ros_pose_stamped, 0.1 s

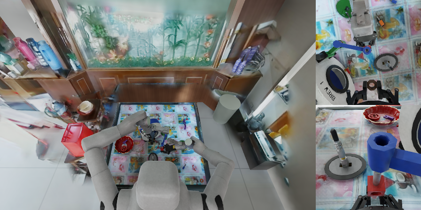R 419 -24 26, -2 87 -49, 100 2 -1, 16. L 419 48 223, -3 -25 -97, -99 11 0, 20. Camera -72 14 1237, 64 0 -77, 2 -100 1
right_pose: {position: {x: 0.4187, y: -0.0242, z: 0.0256}, orientation: {x: -0.605, y: -0.616, z: -0.350, w: 0.362}}
right_gripper: {position: 0.0158}
left_pose: {position: {x: 0.4185, y: 0.0479, z: 0.2233}, orientation: {x: 0.662, y: -0.739, z: 0.085, w: 0.097}}
left_gripper: {position: 0.0199}

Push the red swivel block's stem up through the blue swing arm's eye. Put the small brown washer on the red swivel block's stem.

right_pose: {position: {x: 0.4206, y: -0.0251, z: 0.0346}, orientation: {x: -0.605, y: -0.616, z: -0.352, w: 0.360}}
right_gripper: {position: 0.0000}
left_pose: {position: {x: 0.4184, y: 0.0479, z: 0.2234}, orientation: {x: 0.661, y: -0.739, z: 0.086, w: 0.097}}
left_gripper: {position: 0.0000}
